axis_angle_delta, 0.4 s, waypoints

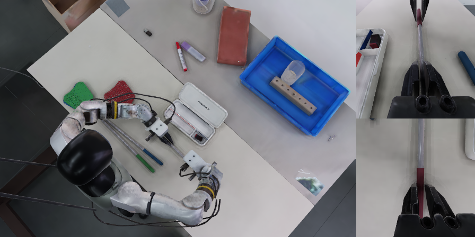R 236 -228 22, 1 31 -95, 100 -5 -1, 12. L 245 -83 18, -6 -89 -46, -100 7 1, 7. Camera 65 -269 1431, 19 16 -97, 65 -76 1

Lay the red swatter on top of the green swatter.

right position: 0.2 2.4 0.2; rotation: 0.71 0.05 0.71 2.7; gripper: 0.5
left position: -0.1 -0.2 0.1; rotation: -0.90 -0.29 -0.32 0.6; gripper: 0.0
